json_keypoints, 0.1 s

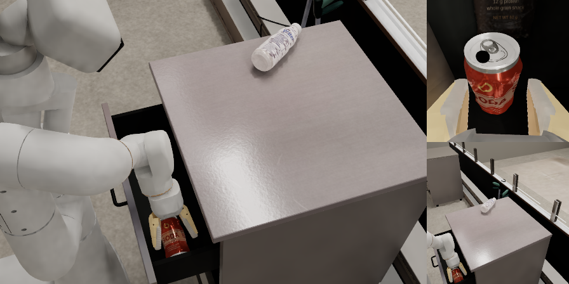R 251 -157 -197, 3 -42 -91, 100 -4 6, 79. Camera 111 -797 1018, 22 58 -78, 93 -36 0
{"arm": {"points": [247.2, -106.1, -88.0, 201.9, -154.7, -199.6, 300.8, -159.1, -193.7]}}

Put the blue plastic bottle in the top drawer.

{"arm": {"points": [246.3, -107.1, -71.9, 201.5, -155.3, -183.7, 299.9, -160.5, -177.3]}}
